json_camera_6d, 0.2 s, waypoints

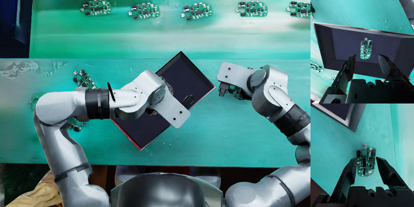R 223 -45 810, -12 0 99, 35 -93 4, 43. L 16 1 762, 17 18 97, -68 74 -2, 51. Camera 849, -4 -8 -100
{"right": {"position": [0.223, -0.045, 0.810], "rotation": [-0.928, -0.356, -0.108, 0.354, -0.934, 0.042], "gripper": 0.043}, "left": {"position": [0.016, 0.001, 0.762], "rotation": [0.718, 0.652, -0.244, -0.675, 0.737, -0.015], "gripper": 0.051}}

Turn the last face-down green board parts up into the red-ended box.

{"right": {"position": [0.221, -0.049, 0.789], "rotation": [-0.963, -0.245, -0.114, 0.245, -0.969, 0.011], "gripper": 0.033}, "left": {"position": [-0.012, -0.002, 0.738], "rotation": [0.733, 0.630, -0.255, -0.656, 0.755, -0.021], "gripper": 0.050}}
